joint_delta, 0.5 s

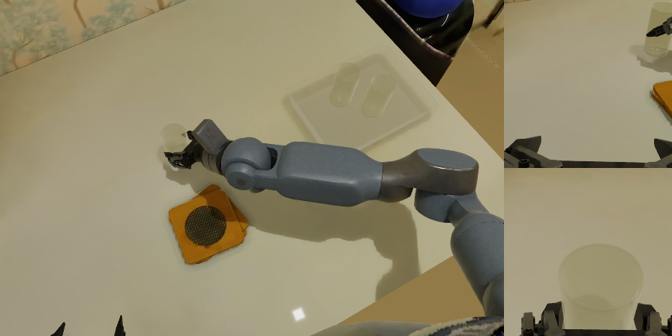R joints -10 70 -43 80 70 -29 30, 636 83 67, 66 39 -64, 51 -86 0, 62. L joints 110 -80 -74 -135 -15 34 45, 295 335 154, 78 -22 -59, -27 -96 1, 103. Camera 131 82 971, 38 -15 -91, -38 -93 0

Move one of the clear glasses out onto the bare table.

R519497460492529527504459
